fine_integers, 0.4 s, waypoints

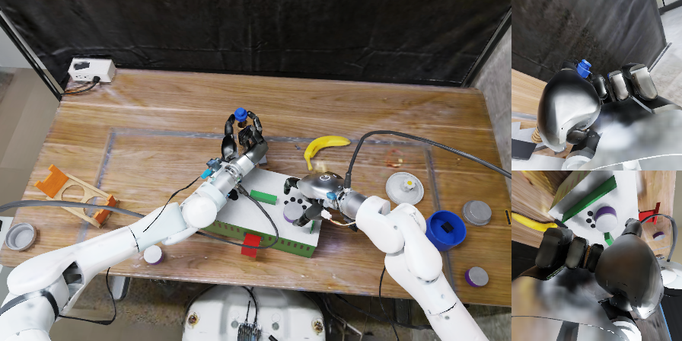R 453 -87 183, -8 33 -94, -97 -25 0, 72, tips -36 -121 242, -34 -206 242, -7 -144 142, 13 -146 137, 32 -150 128. L 688 61 230, 91 26 31, 27 -96 0, 29, tips -33 150 231, -35 190 233, -12 153 144, 5 159 133, 24 162 123. Camera 111 -8 1038, 46 2 -89, 5 -100 0
45300,-8726,18314,-22969,17761,3918,7155,-3611,-12114,24155,-3396,-20583,24250,-745,-14420,14213,1269,-14578,13724,3209,-14962,12794,68765,6112,23006,-17077,-2405,-23597,2938,-3282,14975,23136,-3491,19048,23333,-1232,15266,14426,532,15863,13305,2400,16229,12281

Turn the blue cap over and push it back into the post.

45288,-8723,18323,-22982,17756,3921,7398,-3608,-12123,24157,-3379,-20531,24253,-746,-14420,14213,1269,-14578,13724,3209,-14962,12794,68774,6078,23163,-18653,-2662,-22484,2283,-3275,14972,23137,-3490,19043,23332,-1232,15266,14426,531,15863,13305,2400,16229,12281
